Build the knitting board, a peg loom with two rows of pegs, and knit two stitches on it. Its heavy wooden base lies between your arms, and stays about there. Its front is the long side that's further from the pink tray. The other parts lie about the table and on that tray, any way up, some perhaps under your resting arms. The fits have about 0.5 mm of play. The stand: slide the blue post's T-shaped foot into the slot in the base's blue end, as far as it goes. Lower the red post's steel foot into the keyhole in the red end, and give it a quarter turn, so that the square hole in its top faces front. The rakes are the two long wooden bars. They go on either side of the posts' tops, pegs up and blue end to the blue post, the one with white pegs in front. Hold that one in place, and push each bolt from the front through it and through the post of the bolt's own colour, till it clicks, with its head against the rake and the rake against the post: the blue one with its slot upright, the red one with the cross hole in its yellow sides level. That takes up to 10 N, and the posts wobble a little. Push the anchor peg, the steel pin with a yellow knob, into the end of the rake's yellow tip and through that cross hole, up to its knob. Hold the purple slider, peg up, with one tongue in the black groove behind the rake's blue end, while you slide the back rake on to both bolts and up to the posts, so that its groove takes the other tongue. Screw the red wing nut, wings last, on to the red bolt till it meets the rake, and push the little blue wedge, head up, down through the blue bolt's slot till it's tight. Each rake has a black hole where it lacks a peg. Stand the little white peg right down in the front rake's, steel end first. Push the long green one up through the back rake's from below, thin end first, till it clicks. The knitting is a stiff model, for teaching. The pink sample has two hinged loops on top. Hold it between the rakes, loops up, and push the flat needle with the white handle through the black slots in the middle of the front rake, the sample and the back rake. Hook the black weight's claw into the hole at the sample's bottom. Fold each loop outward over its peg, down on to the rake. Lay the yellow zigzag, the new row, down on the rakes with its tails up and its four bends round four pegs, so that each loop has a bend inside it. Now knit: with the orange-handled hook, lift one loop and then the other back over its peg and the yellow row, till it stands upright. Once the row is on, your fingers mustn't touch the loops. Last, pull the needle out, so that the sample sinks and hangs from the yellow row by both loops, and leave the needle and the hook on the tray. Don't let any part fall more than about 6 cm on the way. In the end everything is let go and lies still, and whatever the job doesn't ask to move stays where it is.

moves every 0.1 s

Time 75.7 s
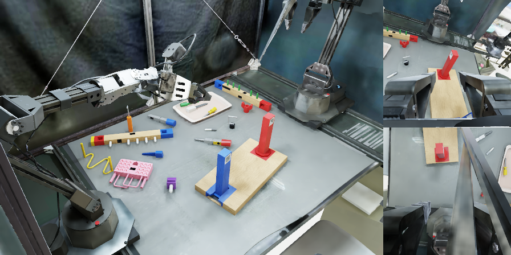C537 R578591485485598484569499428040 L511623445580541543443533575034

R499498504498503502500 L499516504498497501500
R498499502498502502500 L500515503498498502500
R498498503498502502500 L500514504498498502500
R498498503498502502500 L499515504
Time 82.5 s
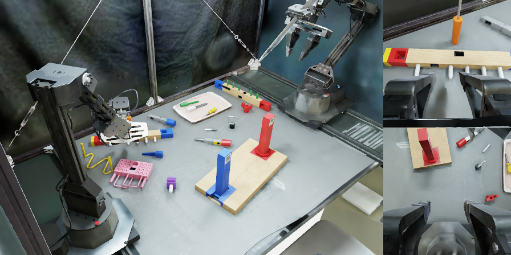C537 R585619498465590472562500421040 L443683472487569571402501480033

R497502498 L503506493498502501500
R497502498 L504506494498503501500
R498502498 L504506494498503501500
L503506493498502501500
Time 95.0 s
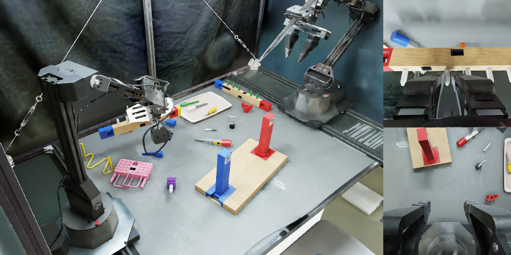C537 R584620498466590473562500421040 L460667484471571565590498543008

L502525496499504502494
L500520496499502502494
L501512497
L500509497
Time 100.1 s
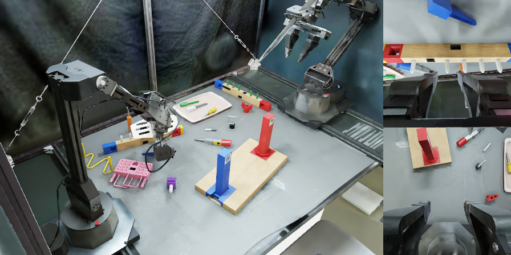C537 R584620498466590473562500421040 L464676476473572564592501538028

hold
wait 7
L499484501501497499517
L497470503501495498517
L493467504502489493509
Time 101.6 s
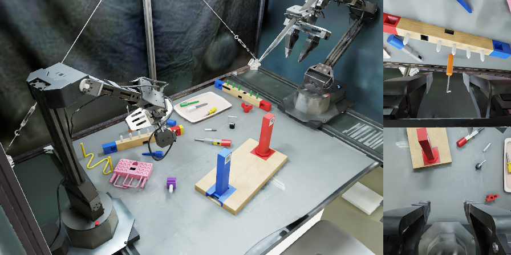C537 R584620498466590473562500421040 L459665474469576557579488559044

L485494501502480487500
L487496501502480487500
L487496501502479487500
L487498500502479487500
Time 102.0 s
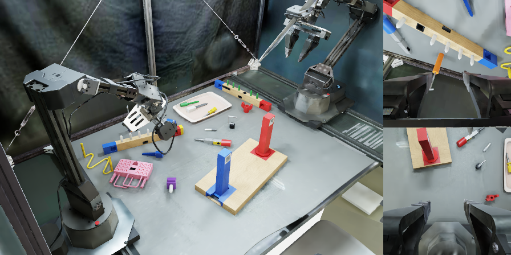C537 R584620498466590473562500421040 L454665473467580550560477576044

L488498500502479487500
L489498501502479488500
L489498500502480488500
L490499500502480488500
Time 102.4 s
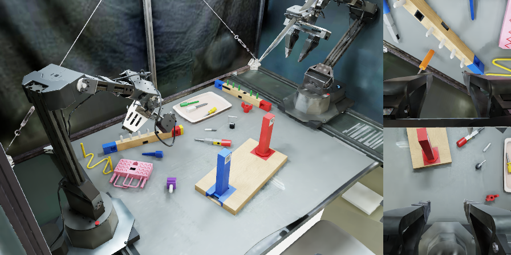C537 R584620498466590473562500421040 L450666471467584543537470588044

L490500499502479488500
L491500500503478488500
L491499500503479488500
L492500500503479489500
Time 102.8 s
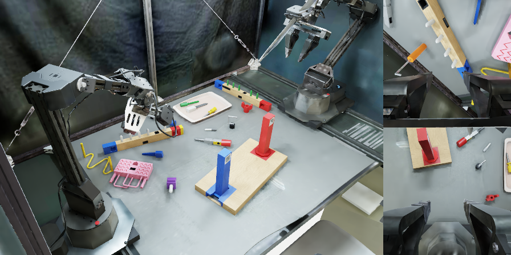C537 R584620498466590473562500421040 L447667469468588536510465593044

L492500500503479489500
L493500499502479489500
L493500500502478489500
L493500500502478489500
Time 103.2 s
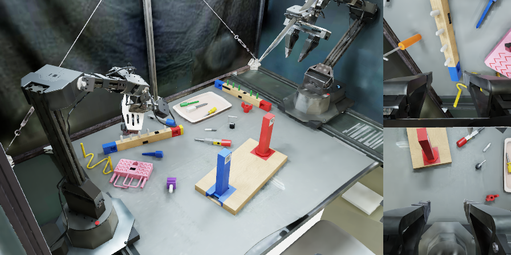C537 R584620498466590473562500421040 L444668467470591530482464592044

L495500500503479489500
L495501500502478490500
L495501500502478490500
L495500501502478490500
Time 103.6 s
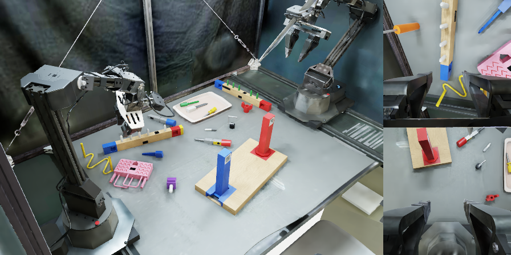C537 R584620498466590473562500421040 L442669465474594524455467583044

L495501501502478491500
L497501501502478491500
L497502501502478491500
L497502501501478491500
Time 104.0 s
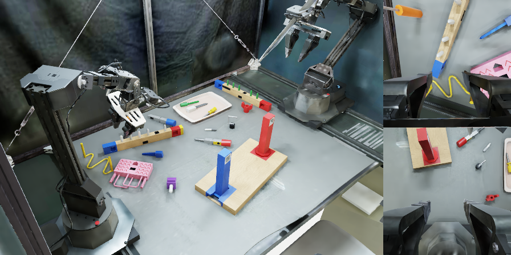C537 R584620498466590473562500421040 L441670463479596519432471568044

L497501501501478491500
L497501502501478491500
L498502502501478491500
L498502502501478492500
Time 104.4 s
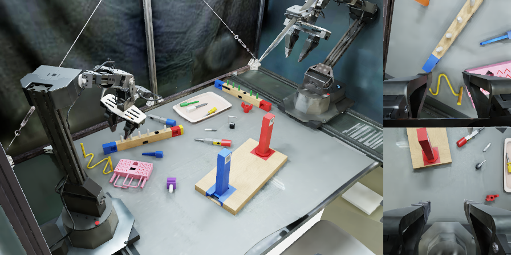C537 R584620498466590473562500421040 L441671461484598514415479548044

L498501503501478492500
L499500505501486494500
L498500506501493497500
L499499505501497499500
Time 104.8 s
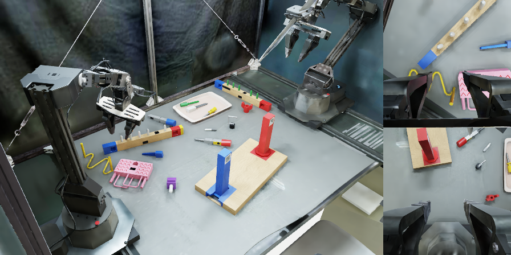C537 R584620498466590473562500421040 L441671460488599512408484535044

L499499506
L499499506
L499499506
L499499506
L499499506
L499499505
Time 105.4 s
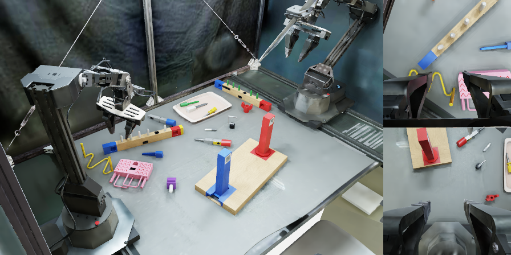C537 R584620498466590473562500421040 L441671461488598512407484534044

L499499504
L499499504
L499499504
L499499504
L499499504
L499499503
L500499504
L500499504
L499500503
L500500503
L499500502
L499500502
L499500502
L499500502
L499500502
L500500502
L500499502
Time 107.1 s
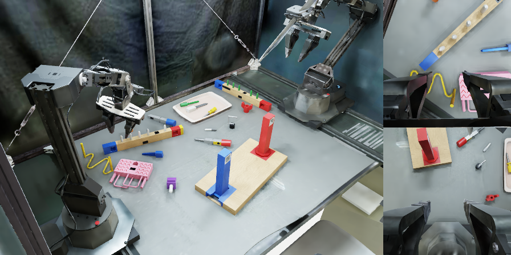C537 R584620498466590473562500421040 L440671462488598513407484534044

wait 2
L500501500500492497500
L500502499500485494500
L500502498499481493500
L501501498499480493500
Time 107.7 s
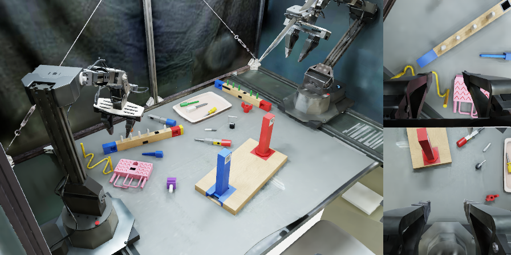C537 R584620498466590473562500421040 L441672461492599511402490516044

L502501499499480492500
L501501498499480492500
L501501498498479493500
L501501499498479493500
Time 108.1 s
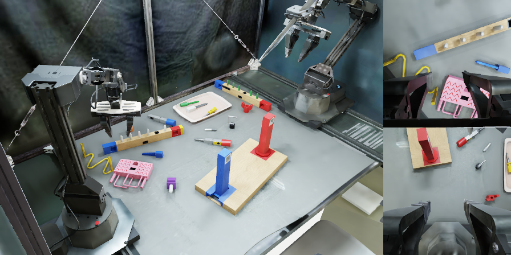C537 R584620498466590473562500421040 L441672461499600508401500489044

L501501499498480493500
L501500500498480492500
L501500500498480492500
L502500501498480493500
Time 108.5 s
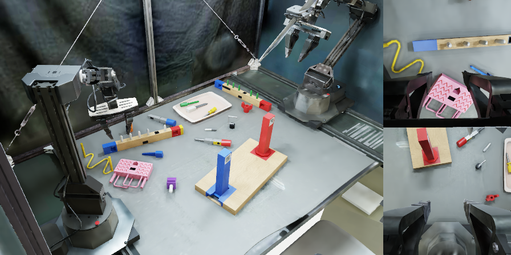C537 R584620498466590473562500421040 L441672461506600507407508464044

L502500501498480493500
L503499501498480493500
L502499501497480492500
L502499502497480492500
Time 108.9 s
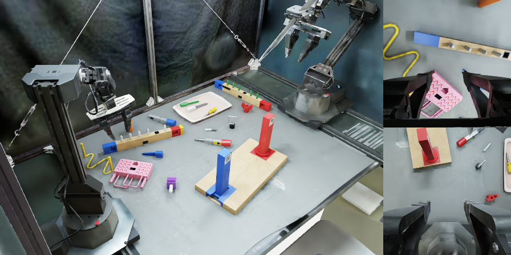C537 R584620498466590473562500421040 L442672461513599507421514441044

L502499503497480492500
L502499503497480493500
L502499503497480493500
L502499503497481492500
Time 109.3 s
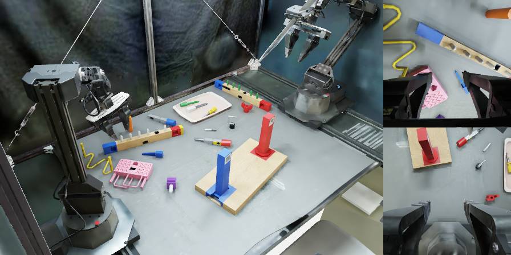C537 R584620498466590473562500421040 L443672462520598507440518422044

L501500504496481492500
L501499505496480492500
L502499505496480492500
L501499505496480492500
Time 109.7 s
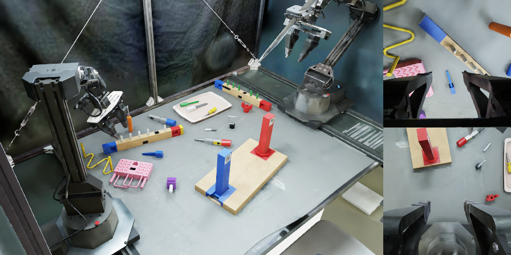C537 R584620498466590473562500421040 L443672464527596509464519408044

L501499506496481492500
L501499506496481492500
L501499507496481492500
L501499507496480491500
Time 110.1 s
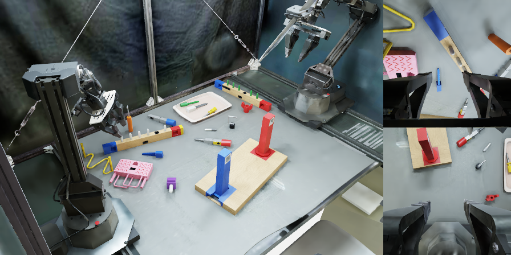C537 R584620498466590473562500421040 L443671467534593512490516402044

L501500508496480491500
L500501507495481491500
L501504507495481491500
L502504507495481491500
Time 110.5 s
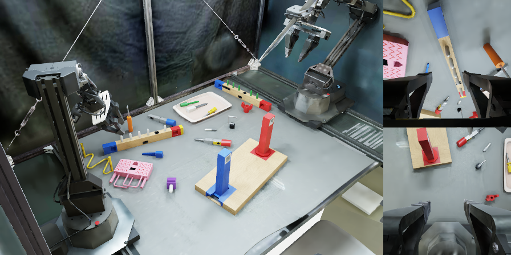C537 R584620498466590473562500421040 L443672470540590517517511402044

L503509509495481491500
L505515508494482491500
L505514503495488494500
L506513499497494496500
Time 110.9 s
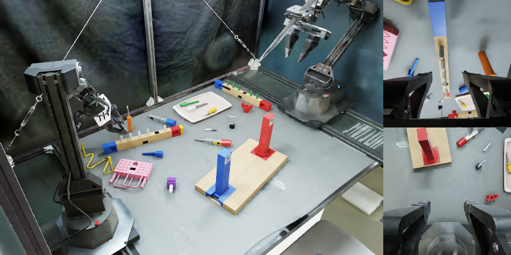C537 R584620498466590473562500421040 L444675474544587521535504407044

L506513497498497498500
L507513496498498499500
L508512496
L509511496
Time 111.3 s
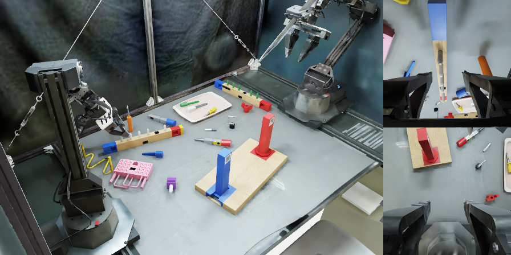C537 R584620498466590473562500421040 L444678475544587522539504408044

L509510496498500498500
L509511495
L509509495
L508507494
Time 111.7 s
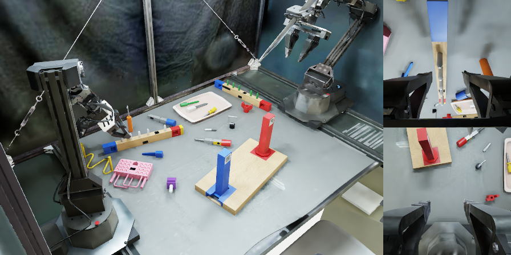C537 R584620498466590473562500421040 L445681476544587522541503409044

L507504494
L506503494
L506503494
L506502494
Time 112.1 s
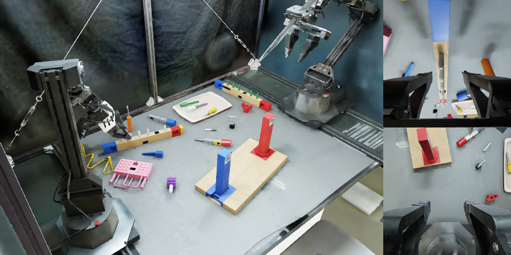C537 R584620498466590473562500421040 L446681475544587522540502408044

L505502495
L504502495
L503501496
L503501496
L503501497
L503501496
L503501496
L503501496
L504501496
L503501497
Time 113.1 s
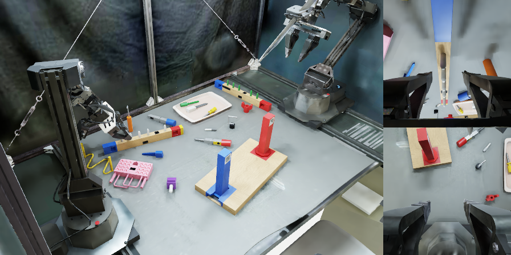C537 R584620498466590473562500421040 L446682475545587521540502408044

L502500498
L502500498
L502501498
L502500498
L502500498
L502500498
L502500498
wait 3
